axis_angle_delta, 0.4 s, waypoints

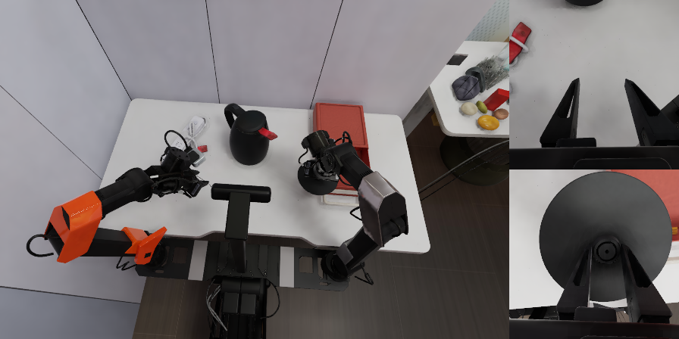R 258 -227 129, 32 -6 -95, -13 -99 2, 29. L 208 159 148, 49 -41 -77, -64 -77 0, 47. Camera -181 -24 961, 47 2 -88, 7 -100 2

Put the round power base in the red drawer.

right position: 7.0 -10.8 -0.7; rotation: 0.30 -0.37 0.88 3.3; gripper: 0.0
left gripper: 5.0
